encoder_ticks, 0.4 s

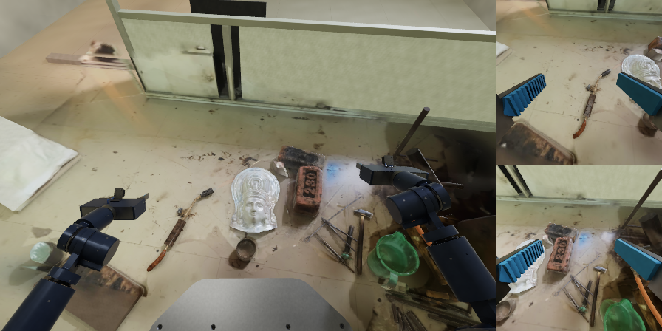R joints 112 -89 74 78 -11 -51 -156, 644 -436 465, 76 -4 -65, -6 -100 -1, 92. L joints -77 -90 106 -101 21 44 -23, 571 419 396, 74 1 -68, 0 -100 -2, 91. Torso joints 260. Base. Camera 153 -1 1141, 59 1 -80, 0 -100 -1
3319,1034,2895,2930,1926,1464,268,92,1170,1023,3255,899,2290,2546,1786,91,260,0,0,2048

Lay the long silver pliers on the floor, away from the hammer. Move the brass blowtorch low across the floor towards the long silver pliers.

3319,1034,2895,2930,1926,1464,268,92,1170,1023,3255,899,2290,2546,1786,91,232,0,0,2048
